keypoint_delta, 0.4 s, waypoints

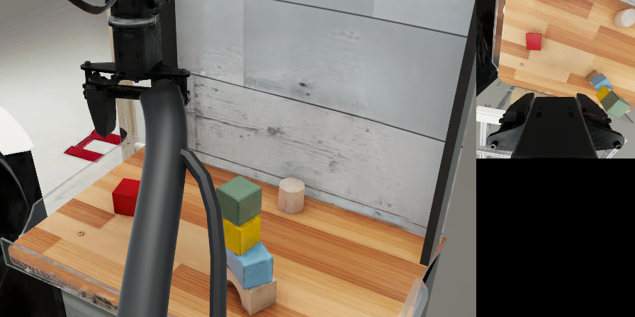R -93 288 504, -1 99 -13, 98 -2 -21, 56. Camera 436, 0 54 84, 100 0 0

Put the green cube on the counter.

R584492431518501564484503496
